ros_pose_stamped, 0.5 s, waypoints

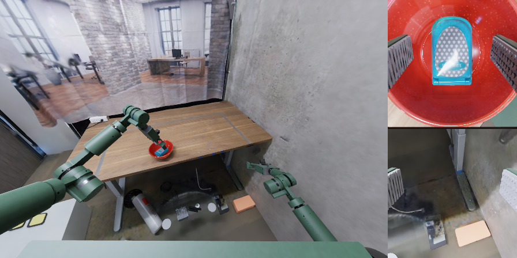R 673 -425 -69, 75 -1 -66, -2 -100 -1, 85. L 707 222 71, 28 -20 -94, -59 -81 0, 73. Base. Camera 110 1 676, 79 0 -61, 0 -100 0
right_pose: {position: {x: 0.6730, y: -0.4253, z: -0.0688}, orientation: {x: -0.912, y: 0.009, z: -0.410, w: 0.000}}
right_gripper: {position: 0.0852}
left_pose: {position: {x: 0.7075, y: 0.2220, z: 0.0708}, orientation: {x: 0.935, y: -0.306, z: 0.169, w: 0.054}}
left_gripper: {position: 0.0725}
base: {forward: 0.0000, left: 0.0000, turn_left: 0.000}

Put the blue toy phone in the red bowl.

right_pose: {position: {x: 0.6729, y: -0.4253, z: -0.0690}, orientation: {x: -0.912, y: 0.009, z: -0.410, w: 0.000}}
left_pose: {position: {x: 0.7078, y: 0.2224, z: 0.1006}, orientation: {x: 0.935, y: -0.306, z: 0.169, w: 0.054}}
left_gripper: {position: 0.0848}
